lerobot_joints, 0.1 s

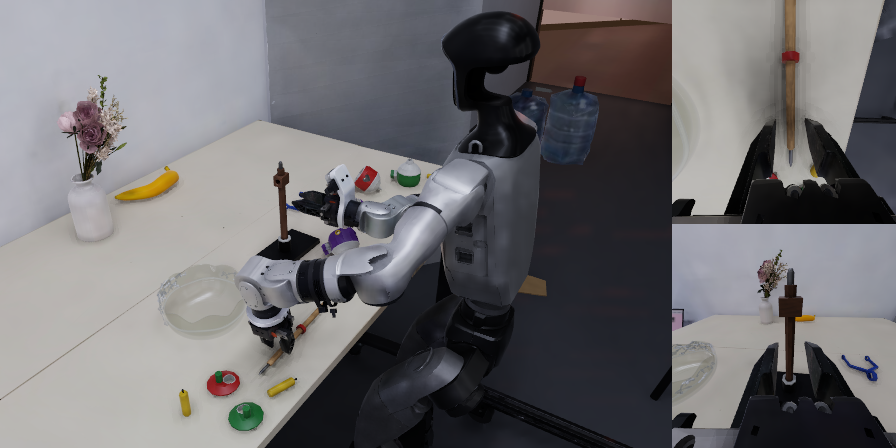R joints -35 1 56 4 22 9 -62, 343 64 144, 100 10 0, 10 -100 -1, 29. L joints -17 76 -23 23 -2 -14 -73, 208 315 24, 1 -24 -97, -100 -5 0, 31. Camera -264 889 718, 46 -72 -52, -84 -54 0
{"right_j1.pos": -35.2, "right_j2.pos": 0.9, "right_j3.pos": 56.4, "right_j4.pos": 3.7, "right_j5.pos": 22.0, "right_j6.pos": 8.9, "right_j7.pos": -61.8, "right_grip.pos": 34, "left_j1.pos": -16.8, "left_j2.pos": 76.4, "left_j3.pos": -22.9, "left_j4.pos": 23.4, "left_j5.pos": -2.5, "left_j6.pos": -14.4, "left_j7.pos": -72.9, "left_grip.pos": 36}

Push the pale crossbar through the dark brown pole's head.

{"right_j1.pos": -35.2, "right_j2.pos": 0.9, "right_j3.pos": 56.4, "right_j4.pos": 3.7, "right_j5.pos": 22.0, "right_j6.pos": 8.9, "right_j7.pos": -61.8, "right_grip.pos": 34, "left_j1.pos": -17.2, "left_j2.pos": 74.9, "left_j3.pos": -23.7, "left_j4.pos": 25.2, "left_j5.pos": -1.1, "left_j6.pos": -14.7, "left_j7.pos": -72.0, "left_grip.pos": 36}
